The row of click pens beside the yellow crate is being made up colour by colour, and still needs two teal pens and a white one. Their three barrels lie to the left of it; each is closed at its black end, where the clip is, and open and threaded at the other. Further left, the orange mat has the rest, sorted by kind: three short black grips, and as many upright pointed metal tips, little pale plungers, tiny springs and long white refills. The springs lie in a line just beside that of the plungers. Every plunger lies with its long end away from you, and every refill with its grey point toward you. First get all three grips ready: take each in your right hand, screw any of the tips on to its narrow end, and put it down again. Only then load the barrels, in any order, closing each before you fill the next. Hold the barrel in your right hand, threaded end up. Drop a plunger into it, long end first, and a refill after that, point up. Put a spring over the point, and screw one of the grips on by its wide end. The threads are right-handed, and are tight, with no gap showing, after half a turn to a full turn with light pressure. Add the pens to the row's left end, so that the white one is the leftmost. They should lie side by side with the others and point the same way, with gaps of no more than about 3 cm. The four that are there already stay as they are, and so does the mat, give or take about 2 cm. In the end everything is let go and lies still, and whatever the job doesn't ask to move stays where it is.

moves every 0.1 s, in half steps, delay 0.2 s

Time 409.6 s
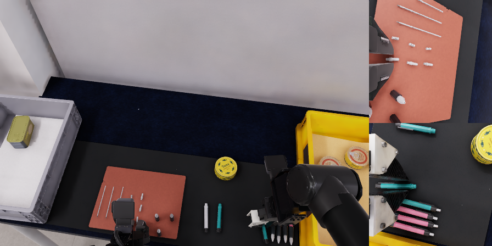C557 R560751323499599511600500507021e572626254 L465748324499577564600500502014e405650247

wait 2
L500502502
hold
L500504502
hold
L500504500
hold
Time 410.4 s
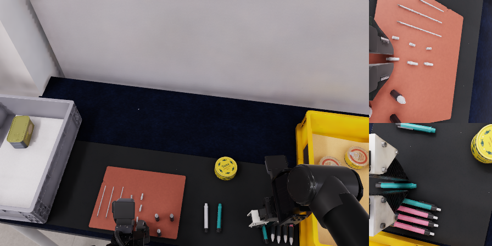C557 R560751323499599511600500507021e572626254 L465749324499577564600500502014e405650247

L500504500
L500506500
L500506500
L500506500
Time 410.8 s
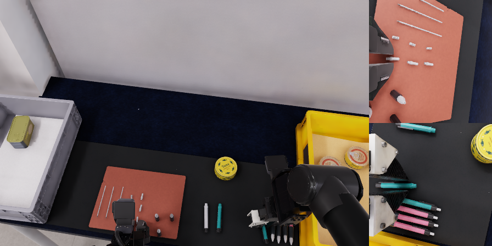C557 R560751323499599511600500507021e572626254 L465749324499577564600500502014e405650247

L500500500
hold
L500498500
L498500500
hold
